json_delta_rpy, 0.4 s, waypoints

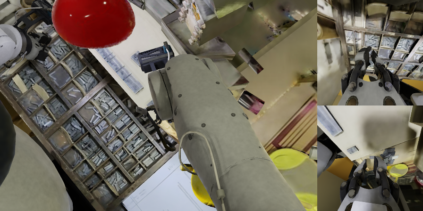R 354 -71 135, 1 3 -100, 91 -42 0, 20. L 245 318 -61, 34 3 -94, 8 -100 0, 1. Camera 231 -146 952, 13 13 -98, 73 -68 0

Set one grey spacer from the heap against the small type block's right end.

{"right": {"position": {"x": 9.1, "y": 2.5, "z": -2.2}, "rotation": {"roll": 0.1, "pitch": -0.2, "yaw": 0.3}, "grip": 0.05}, "left": {"position": {"x": 0.0, "y": 0.2, "z": 0.1}, "rotation": {"roll": 0.1, "pitch": -0.1, "yaw": 0.0}, "grip": 0.00}}
